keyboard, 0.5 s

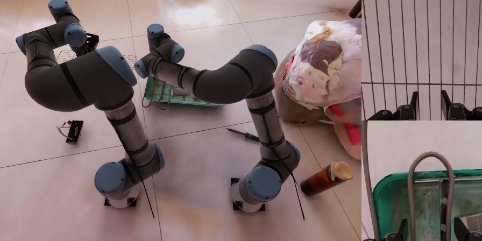R -102 914 790, 0 100 0, 99 0 -13, 62. L -453 793 764, 0 100 0, -9 0 -100, 32. Camera 985, 1 87 49, 100 -1 0

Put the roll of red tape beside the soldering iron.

R> d49 r43 s20 e20 x1 L> x32
